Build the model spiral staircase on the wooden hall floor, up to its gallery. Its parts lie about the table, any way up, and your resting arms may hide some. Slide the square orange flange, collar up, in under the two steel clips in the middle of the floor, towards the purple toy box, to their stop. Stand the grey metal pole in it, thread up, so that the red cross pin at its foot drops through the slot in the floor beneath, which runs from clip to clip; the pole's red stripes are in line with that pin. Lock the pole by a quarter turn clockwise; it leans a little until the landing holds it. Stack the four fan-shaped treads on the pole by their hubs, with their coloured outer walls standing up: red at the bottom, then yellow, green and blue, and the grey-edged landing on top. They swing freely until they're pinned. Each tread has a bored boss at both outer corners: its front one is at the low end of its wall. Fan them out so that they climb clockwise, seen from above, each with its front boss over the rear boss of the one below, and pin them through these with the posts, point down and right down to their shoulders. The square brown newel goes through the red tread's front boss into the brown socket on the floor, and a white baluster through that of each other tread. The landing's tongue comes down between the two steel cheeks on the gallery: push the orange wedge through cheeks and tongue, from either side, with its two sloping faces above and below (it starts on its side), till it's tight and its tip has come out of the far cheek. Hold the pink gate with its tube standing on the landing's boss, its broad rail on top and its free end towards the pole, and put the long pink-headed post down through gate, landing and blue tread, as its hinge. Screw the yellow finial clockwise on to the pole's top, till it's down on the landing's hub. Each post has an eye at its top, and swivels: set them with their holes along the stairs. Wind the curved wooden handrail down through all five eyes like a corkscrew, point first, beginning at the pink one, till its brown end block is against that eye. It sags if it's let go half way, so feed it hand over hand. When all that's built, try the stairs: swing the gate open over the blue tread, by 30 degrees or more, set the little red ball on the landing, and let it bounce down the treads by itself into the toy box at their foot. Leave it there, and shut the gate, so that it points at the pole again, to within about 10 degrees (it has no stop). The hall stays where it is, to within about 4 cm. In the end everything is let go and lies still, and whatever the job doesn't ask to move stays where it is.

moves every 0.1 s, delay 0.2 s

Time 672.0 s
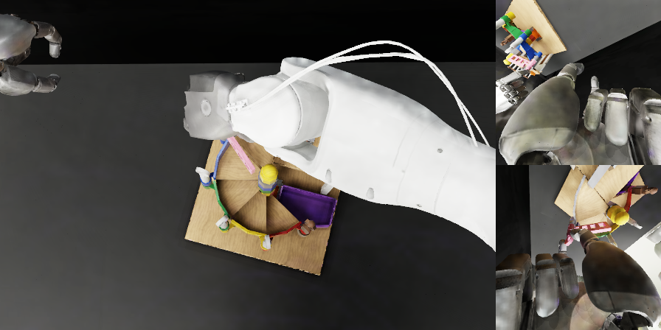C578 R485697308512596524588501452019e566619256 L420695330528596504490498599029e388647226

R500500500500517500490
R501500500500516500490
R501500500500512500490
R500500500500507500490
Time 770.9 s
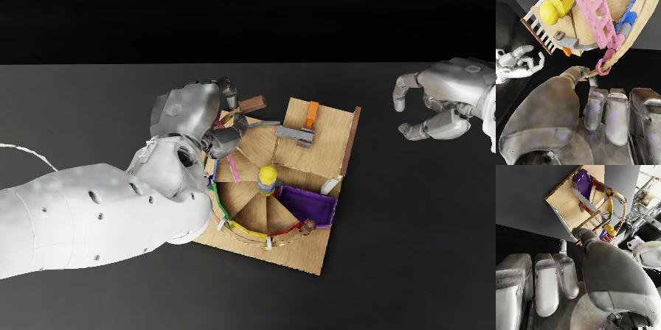C578 R547698305462590479509481402023e612623228 L490695313550582527453499588006e421606250

R483480455500491500500e517512472
R491482463501493498500e513508476
R496486473502494498500e509504481
R500492485502497498500e505502488
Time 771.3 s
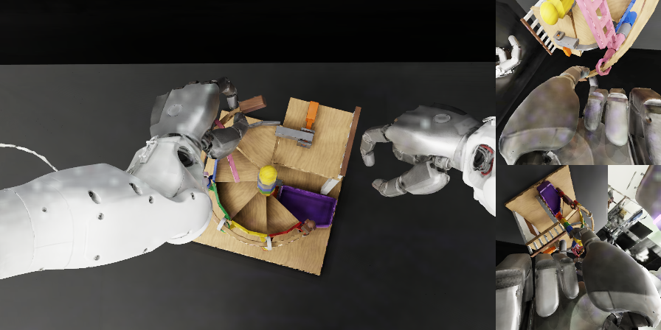C578 R538688284465590473524481405023e619628218 L490695313550582527453499588006e421606250

R501497495e502501495
hold
hold
hold
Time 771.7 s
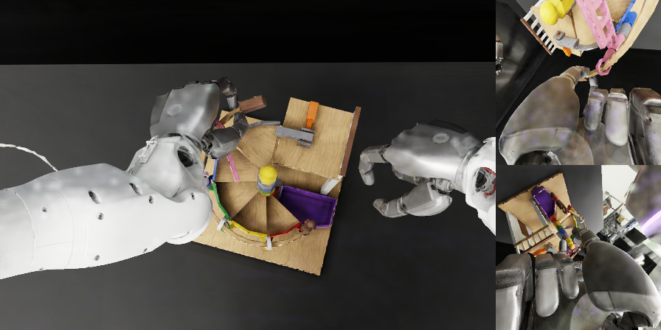C578 R538687281467591473526482405023e620630215 L490695313550582527453499588006e421606250

hold
R496505500e499501502
R486517498503499499500e496504509
R473530494505498499500e492506516
R464538488505498500500e488509521
R459540481506498502500e486511523
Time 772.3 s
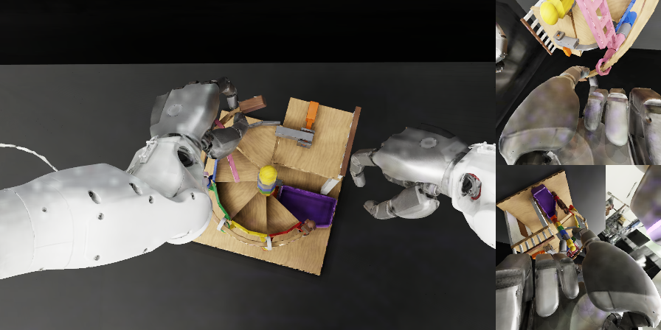C578 R532694280468592477526485405023e618631219 L490695313550582527453499588006e421606250

R458536476506498503500e484511523
R462529474504498503500e485511520
R471521476503498504500e487509515
R483512484502499503500e492505509
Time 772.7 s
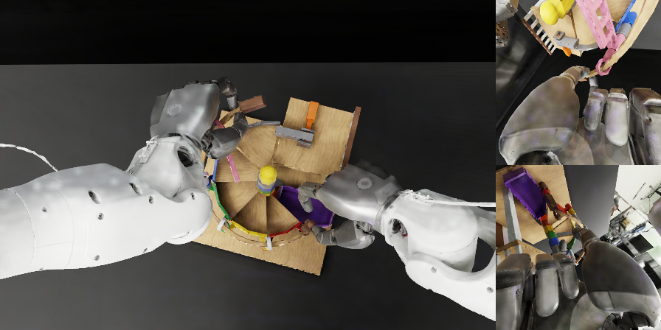C578 R515710271466593484529494404023e613635227 L490695313550582527453499588006e421606250

R493504494e497502504
R498501499
hold
hold
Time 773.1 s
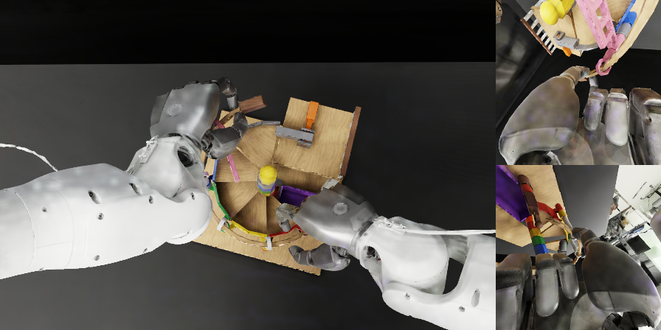C578 R510713267463592485530497405024e610637230 L490695313550582527453499588006e421606250

hold
R499502499500500501505
R498505498500500501505
R498506498
R498505499
R498504499500499501500
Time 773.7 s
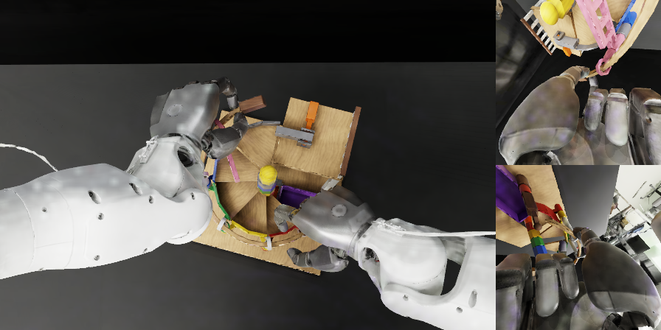C578 R510715266462592485530497405027e610638231 L490695313550582527453499588006e421606250

R498504499
R498504499
R499504499
R499503499
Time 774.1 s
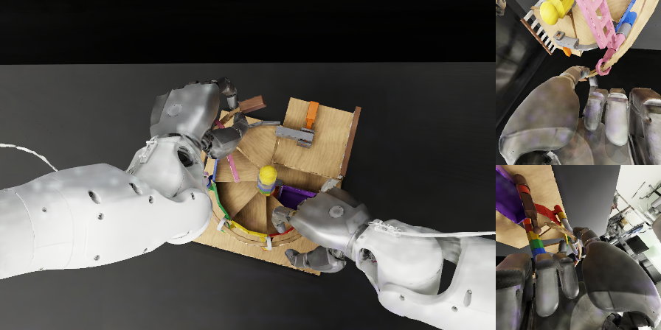C578 R509716266462591485531497405027e609639231 L490695313550582527453499588006e421606250

R498503499
R498503499
R499503499
R499503499
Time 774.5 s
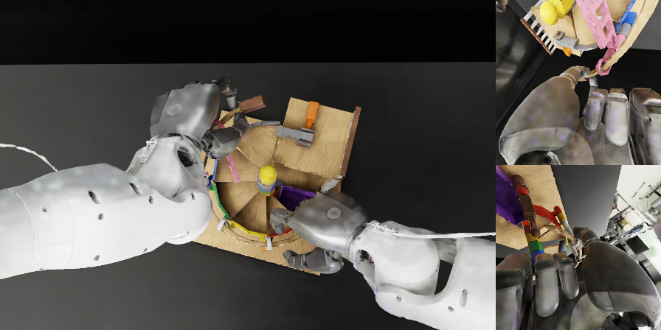C578 R508718266462591485531497405027e609640232 L490695313550582527453499588006e421606250

R499503499
R499503500
R499503500
R498504499
